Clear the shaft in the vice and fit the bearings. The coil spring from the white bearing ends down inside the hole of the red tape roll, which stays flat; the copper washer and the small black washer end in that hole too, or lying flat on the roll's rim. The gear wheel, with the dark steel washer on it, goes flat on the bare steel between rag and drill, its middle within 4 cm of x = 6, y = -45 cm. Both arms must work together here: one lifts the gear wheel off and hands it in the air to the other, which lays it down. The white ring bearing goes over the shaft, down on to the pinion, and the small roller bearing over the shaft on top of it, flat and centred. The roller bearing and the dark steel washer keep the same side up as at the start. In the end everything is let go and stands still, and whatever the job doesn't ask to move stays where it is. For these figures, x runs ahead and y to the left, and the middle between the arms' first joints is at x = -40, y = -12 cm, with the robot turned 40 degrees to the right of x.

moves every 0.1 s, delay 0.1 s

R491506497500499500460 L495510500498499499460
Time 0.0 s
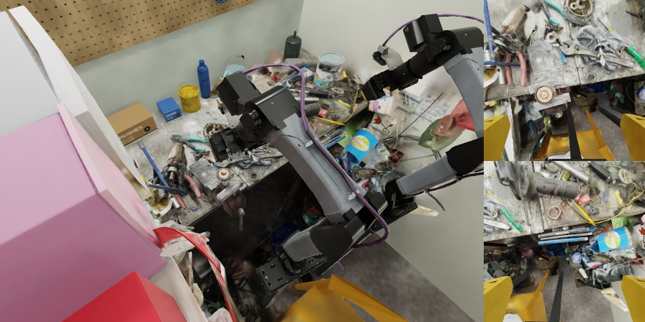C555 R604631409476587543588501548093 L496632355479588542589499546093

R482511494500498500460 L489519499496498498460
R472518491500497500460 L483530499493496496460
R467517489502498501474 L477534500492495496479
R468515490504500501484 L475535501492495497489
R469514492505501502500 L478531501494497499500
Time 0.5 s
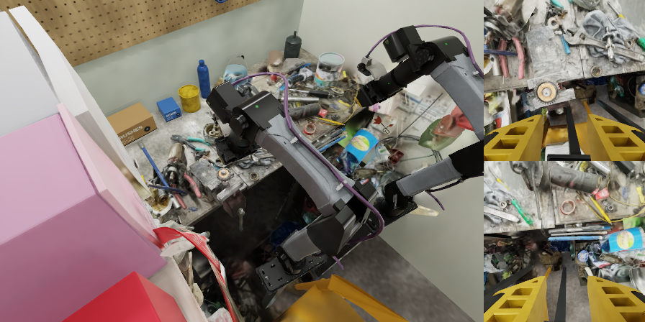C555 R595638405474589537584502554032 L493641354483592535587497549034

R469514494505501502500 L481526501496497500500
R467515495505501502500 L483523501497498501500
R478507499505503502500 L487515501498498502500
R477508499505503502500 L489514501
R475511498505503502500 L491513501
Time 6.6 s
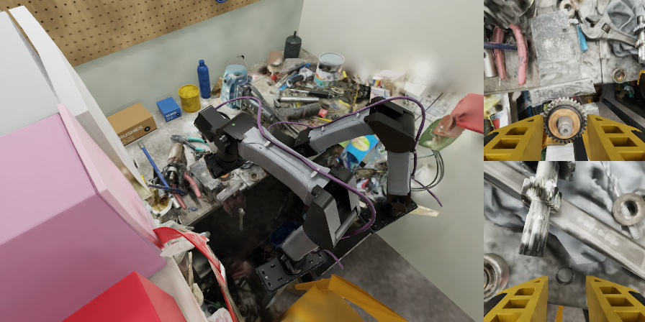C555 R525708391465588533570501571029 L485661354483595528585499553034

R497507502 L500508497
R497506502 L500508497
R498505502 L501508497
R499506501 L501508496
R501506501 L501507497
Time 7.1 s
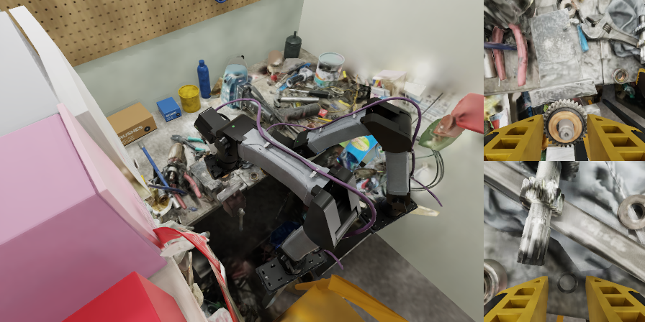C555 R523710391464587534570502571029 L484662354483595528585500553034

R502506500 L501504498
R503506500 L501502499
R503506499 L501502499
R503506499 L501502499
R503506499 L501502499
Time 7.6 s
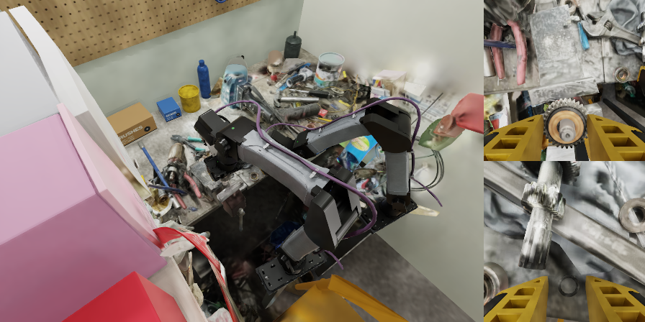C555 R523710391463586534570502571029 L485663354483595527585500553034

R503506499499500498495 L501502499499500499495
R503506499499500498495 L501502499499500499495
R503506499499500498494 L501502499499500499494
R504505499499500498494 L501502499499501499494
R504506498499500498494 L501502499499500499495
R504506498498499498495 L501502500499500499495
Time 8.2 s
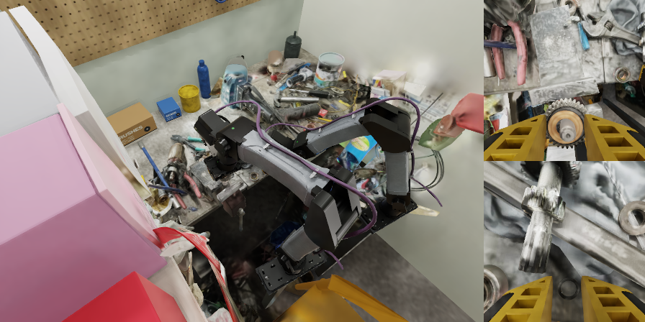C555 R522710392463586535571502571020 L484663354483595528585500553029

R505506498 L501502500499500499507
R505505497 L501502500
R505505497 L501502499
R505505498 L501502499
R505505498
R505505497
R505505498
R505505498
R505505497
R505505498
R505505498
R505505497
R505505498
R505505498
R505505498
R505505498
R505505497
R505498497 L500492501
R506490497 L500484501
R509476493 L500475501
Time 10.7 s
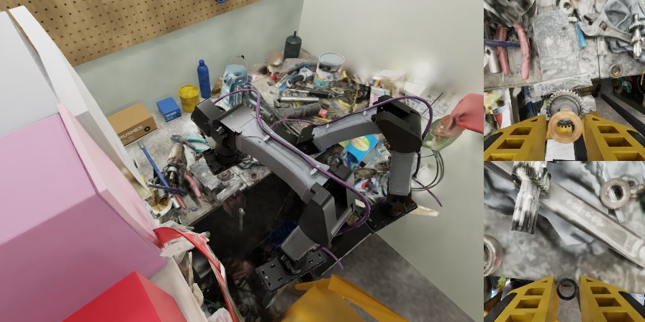C555 R530704389471590532570498571017 L485655353486596525585499553029

R514439511502503508500 L499485501502500502500
R516441516503504508500 L498486502503500503500
R519445522503504508500 L496485503504500504500
R519450524503504508500 L495485504504500504500
R521454527503503508500 L495485505504500505500
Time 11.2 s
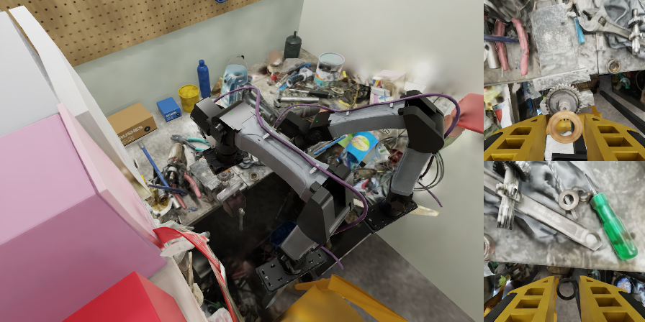C555 R538694393473590533574497567017 L486654353488596523585498553029

R512459518503501508500 L496487504504500504500
R511460519504501509500 L497492502503500503500
R513461521504501509500 L498494502
R517461527504502509500 L498495501
R512463522505501509500 L499495501
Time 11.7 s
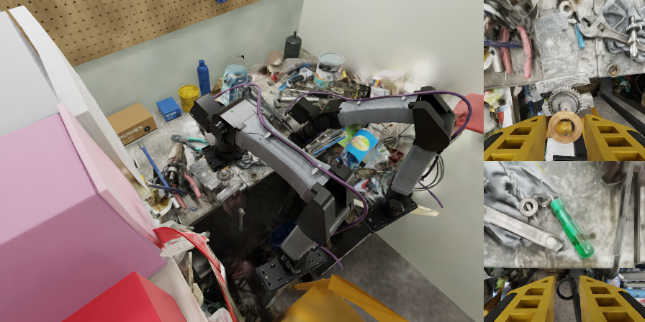C555 R549689405476591534579498561017 L485652353486596525585499553029

R510465522505501509500 L499496501
R510467524506500509500 L499496501
R514468530506501509500 L499496501
R509468525506501509500 L499496501
R507468526507500509500 L499497501
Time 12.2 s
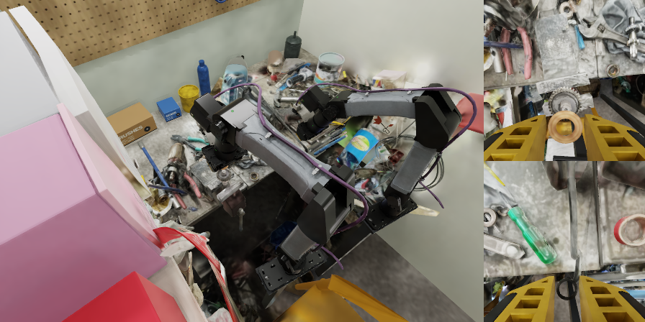C555 R560689415479591535583498556017 L485651353485595526585499553029

R506469529507500509500 L499498501
R509470535507501509500
R504469531508501508500
R502472534508501508500
R501473538509501508500
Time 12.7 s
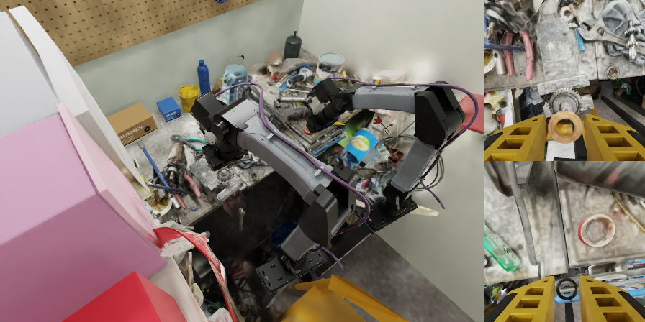C555 R570689424482592535586498551017 L485650354484595527585499553029

R503474542509501509500
R500471536510501509500
R493475531511499509500
R487478527512498509500
R485482527511497509500
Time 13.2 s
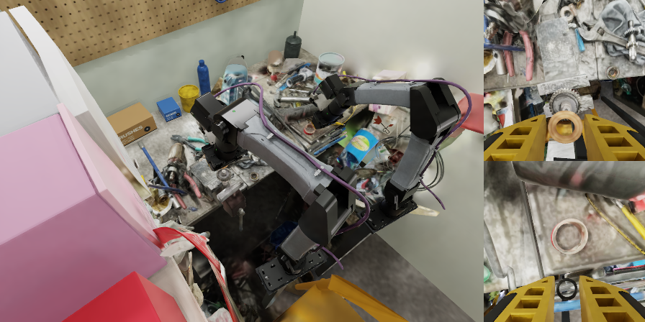C555 R577692431484592534588498547017 L485650354484595527585499553029

R487484525511498509500
R488482522510499508500
R487481518510499508500
R486483514509498507500
R487485513509498507500
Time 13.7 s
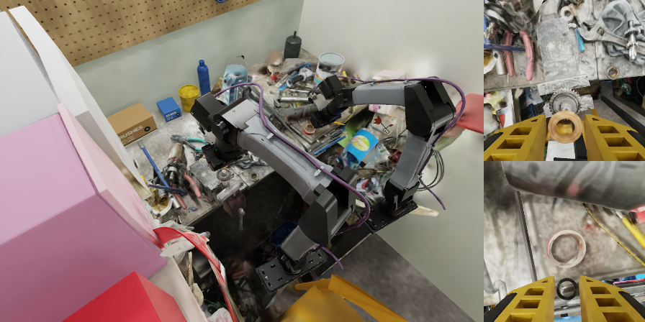C555 R577695435482591536588499547017 L485650354484595527585499553029

R487487512508498507500
R487487512508498507500
R487486513508499507500
R487483514509499507500
R487480514509499507500
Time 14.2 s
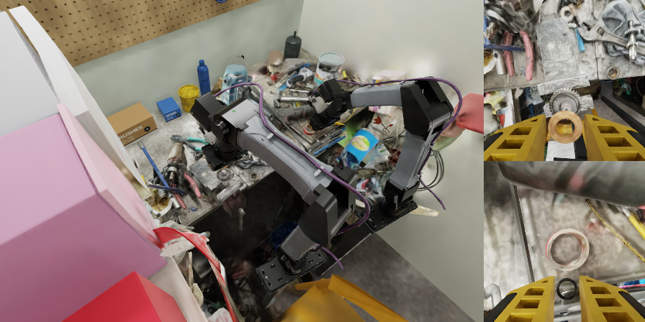C555 R577699435482591536588499548017 L485650354484595527585499552029

R488478513509499507500
R488477513508499507500
R488478512508499507500
R488477512508499507500
R489478511508499506500
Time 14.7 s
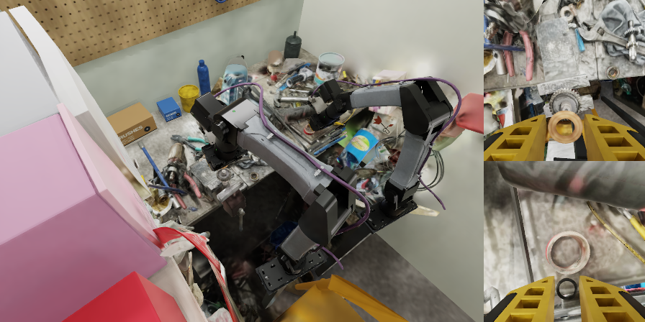C555 R576699436480591537588499548017 L485650354484595527585499552029

R491480509506499505500
R493482507505499504500
R495483505504500503500
R496485505504500502500
R497490504503500501500
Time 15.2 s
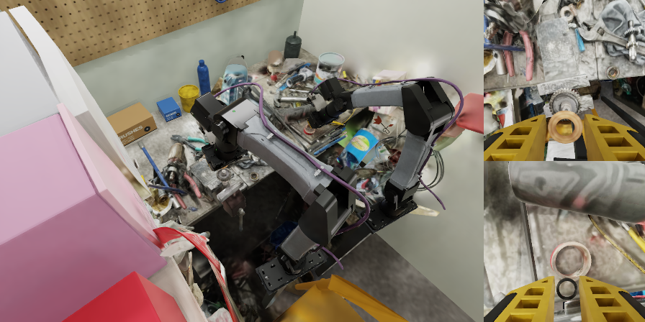C555 R575696437477588541587501549017 L485650354484595527585499552029

R498495503
R499498502
R500499502
R501499502
hold
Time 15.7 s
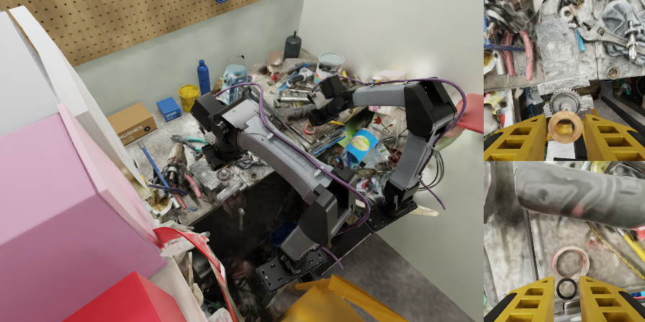C555 R574694438476587543587501549017 L485650354484595527585499552029

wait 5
R500508504
R500515508
R499521510
R499529511
R501532507 L509503507500503500500
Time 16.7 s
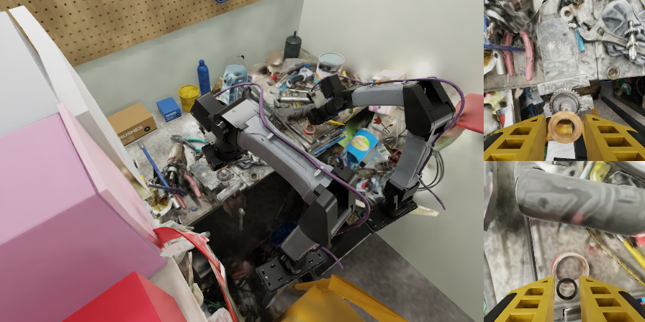C555 R573695440475586544587501548017 L485650354484595527585499552029

R502530505 L519505514501505500500
R502523502 L529508521501508500500
R503520500 L537510525501509500500
R504520497497499498500 L540511524502508500500
R505521496496499498500 L527508516502504500500
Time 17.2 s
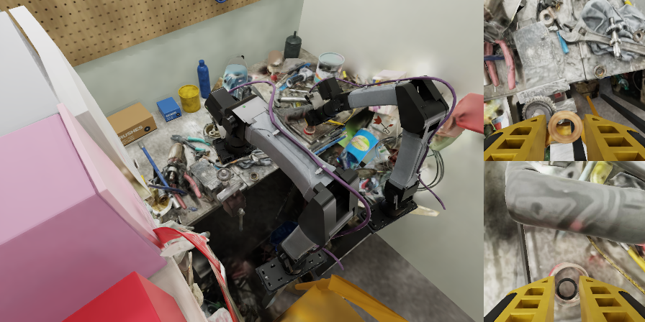C555 R572698443474585546588501548017 L493652361488595530591498542029

R505521495496499498506 L525508515502503500500
R505521494496499498506 L527508518502504501500
R504519493496499498500 L536511523502506501500
R503515493496499498500 L529509518502505500500
R502501495 L526508517502503501500
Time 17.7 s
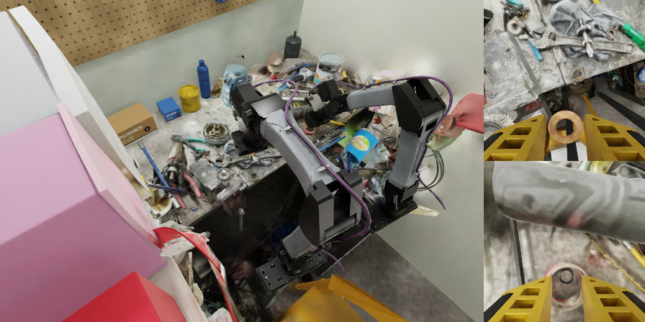C555 R573701443475586544588500548022 L506655369492594533595498531029

R501489497 L527509519502504501500
R500480497 L535512523502506501500
R500478498 L528512518501504500500
R500466499 L525514519500504500500
R500455500 L526516522500504500500
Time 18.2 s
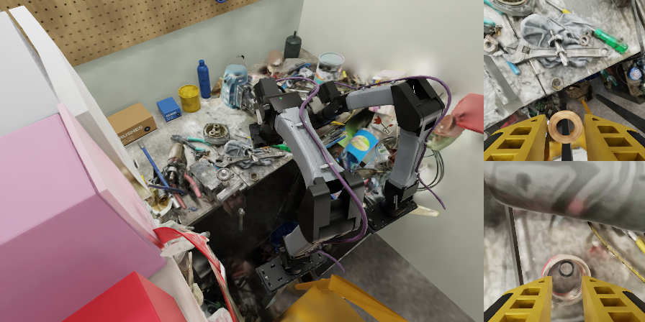C555 R574703441477588541587500549022 L518655377495592538598497521029

R501445499502500502500 L533519526499506500500
R501448500503500503500 L527518521499504500500
R507449493505502503500 L526516522500504501500
R514452486506504503500 L527515524501505501500
R520451480506505503500 L534516528501507501500
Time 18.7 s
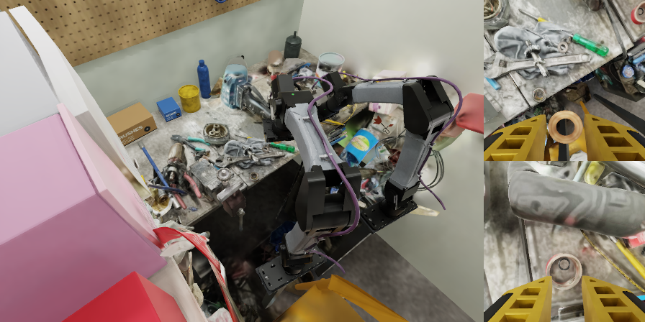C555 R575691441476587543587500548022 L529659384499592539599497510029

R519462481505505502500 L527514524500505501500
R523467479504507502500 L526510525502504501500
R526471475504508502500 L528506528503505501500
R531469470505509502500 L534505533504506501500
R525469477505508502500 L528506528503505501500
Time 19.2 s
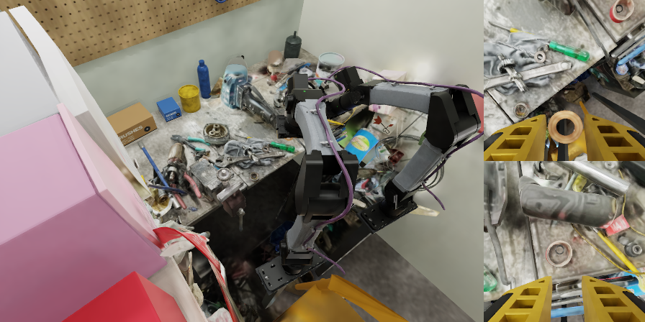C555 R582679434474583550589500546022 L541663392503592538600497499029

R526467479506509502500 L527509527503505501500
R528470478506510502500 L528509527503506501500
R534471472505511501500 L535509532504507501500
R528474477504510501500 L529509527503506501500
R528472478505510501500 L527512528503507501500
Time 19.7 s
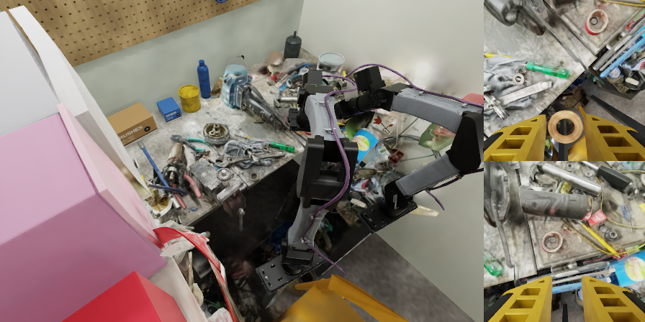C555 R590668427474577559592500540022 L552666402507591540599498488029

R530475476505510501500 L526515530503508501500
R535473471505511501500 L531517535504510501500
R529476476504510501500 L528516528503509501500
R528476476504510501500 L526518527502507500500
R529478474504510501500 L524518528502504500500
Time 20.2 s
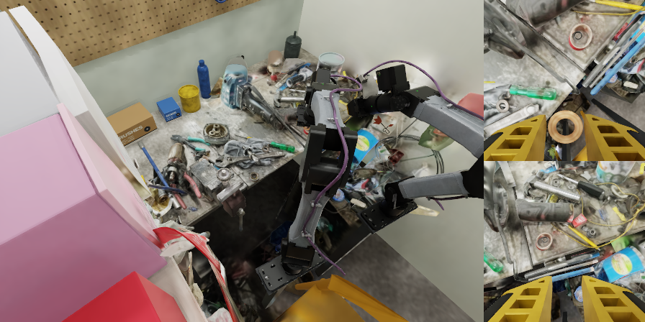C555 R599658420476571567594500534022 L561672411510591541598499479029

R533475470504511502500 L526521533502503500500
R530476472505510502500 L526528534501503500500
R525481476503509502500 L524533534
R519487481501507501500 L519531532
R513493486500505501500 L516530530
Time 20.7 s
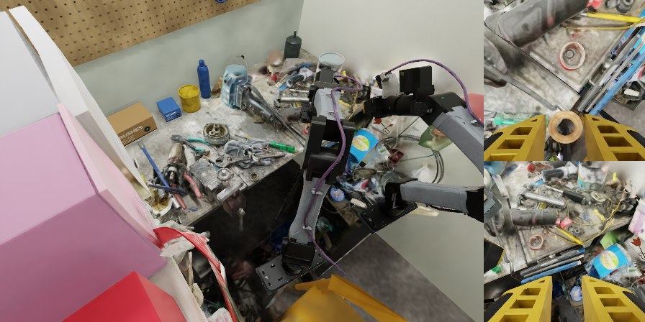C555 R608649412481565573597500525022 L567680423511591541597499476029

R508493489501504501500 L515527527
R504492491501503501500 L514524524
R504492493 L513523520
R503492493 L512520516
R503491494502502501500 L511519513
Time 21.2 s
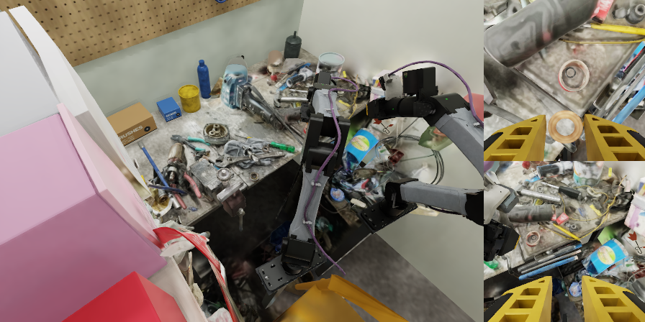C555 R610650411482566573597500524022 L570687431511590541597499475029

R503491495502502501500 L511517511
R503491497502502501500 L511517510
R502494499 L511517509
R501495501 L510518509
R501495502 L510518509
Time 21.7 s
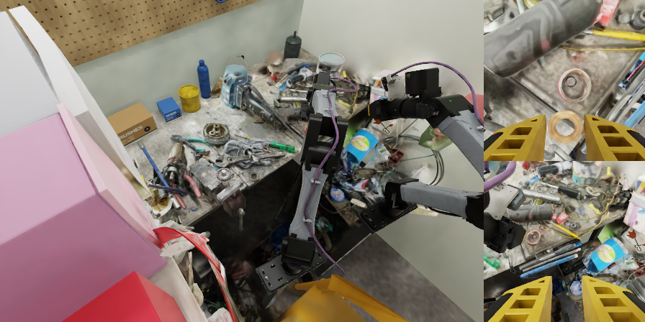C555 R610649409483566573597501522022 L571690435511590542597499475029

R501496502 L510517507
R501498501 L509514505
L509513503
L509511503
L508512502
